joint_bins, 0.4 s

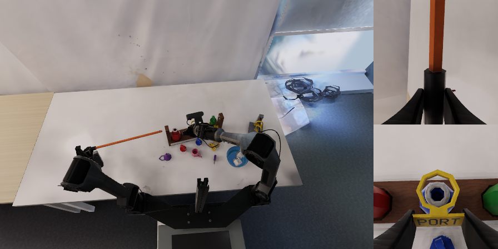R joints 50 106 -67 -38 34 66, 341 -22 112, 55 10 -83, 19 -98 1, 47. L joints 75 103 -34 86 -60 56, 250 536 119, 90 8 -43, -43 -10 -90, 20. Camera -183 39 1031, 52 -1 -86, -6 -100 -3

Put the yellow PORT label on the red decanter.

132 131 114 146 142 110 110 128 128 128 128 128 128 0
